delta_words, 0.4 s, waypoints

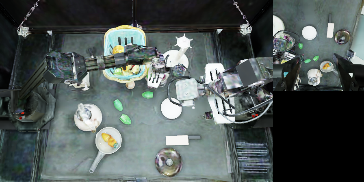R 202 556 144, -9 100 0, 5 0 -100, 61. L 99 822 324, 19 98 -6, 29 0 96, 46. Camera 910, 1 95 31, 100 -1 0

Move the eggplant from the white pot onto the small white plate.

L right 13 up 3 away 40 tipnear 1 ccw 3 tipright 3
